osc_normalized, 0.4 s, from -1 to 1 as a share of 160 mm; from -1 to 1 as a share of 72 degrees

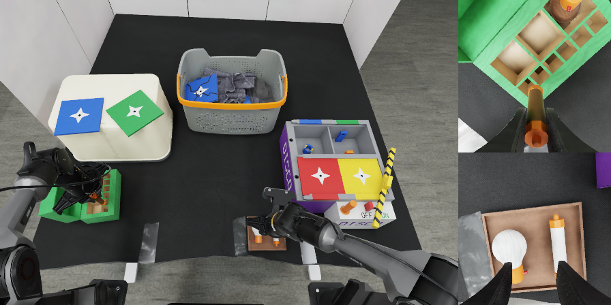R 194 -144 80, 19 5 -98, -9 -99 -7, 35. L 260 360 135, 3 0 -100, 80 -60 2, 15. Camera -4 -7 857, 50 -2 -87, 1 -100 2

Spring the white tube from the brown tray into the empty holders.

[-0.042, -0.078, -0.036, -0.031, 0.006, 0.029, 0.28, 0.005, -0.009, 0.005, -0.001, -0.001, -0.002, 1.00]
